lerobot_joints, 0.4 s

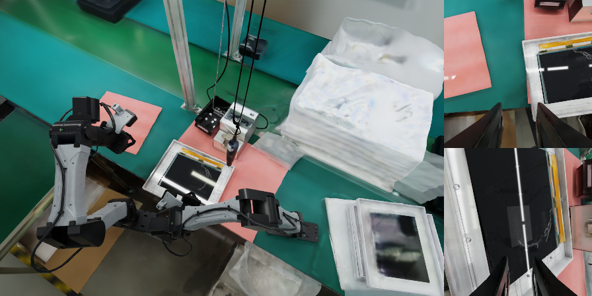R joints 103 124 93 -63 47 31, 83 87 68, 73 3 -68, 63 -41 66, 24. L joints 14 62 79 -82 17 33, 218 295 260, 43 -25 -87, -50 -86 -1, 34. Camera -160 -35 974, 46 1 -89, 6 -100 2
{"right_j1.pos": 102.7, "right_j2.pos": 123.7, "right_j3.pos": 92.7, "right_j4.pos": -62.7, "right_j5.pos": 46.9, "right_j6.pos": 30.9, "right_grip.pos": 25, "left_j1.pos": 14.1, "left_j2.pos": 62.5, "left_j3.pos": 78.8, "left_j4.pos": -81.6, "left_j5.pos": 17.1, "left_j6.pos": 33.4, "left_grip.pos": 34}

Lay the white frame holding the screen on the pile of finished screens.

{"right_j1.pos": 100.6, "right_j2.pos": 117.1, "right_j3.pos": 85.2, "right_j4.pos": -67.4, "right_j5.pos": 40.7, "right_j6.pos": 71.1, "right_grip.pos": 25, "left_j1.pos": 14.1, "left_j2.pos": 62.5, "left_j3.pos": 78.8, "left_j4.pos": -81.6, "left_j5.pos": 17.1, "left_j6.pos": 33.4, "left_grip.pos": 35}
